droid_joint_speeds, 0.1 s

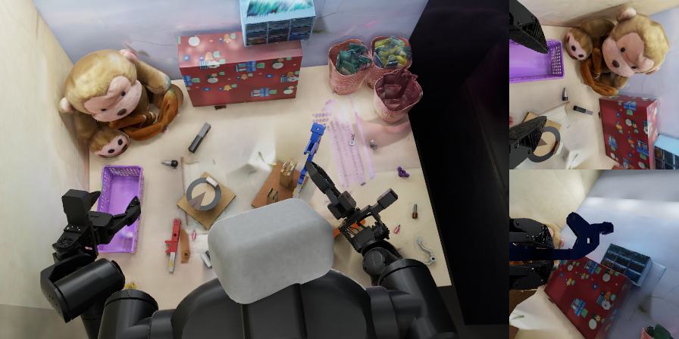R joints 24 -8 -6 -102 -63 16 44, 410 -159 192, 83 53 19, 41 -34 -84, 18. L joints 20 11 29 -153 -13 75 -55, 370 344 237, 77 -21 -61, -25 -97 2, 92. Camera 6 15 1266, 35 -2 -93, -10 -99 -2

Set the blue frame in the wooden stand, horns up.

[0.23, -0.18, 0.37, -0.40, -0.71, -0.13, -0.71, 1.00, 0.00, 0.00, 0.00, 0.00, 0.00, 0.00, 0.00, 0.00]
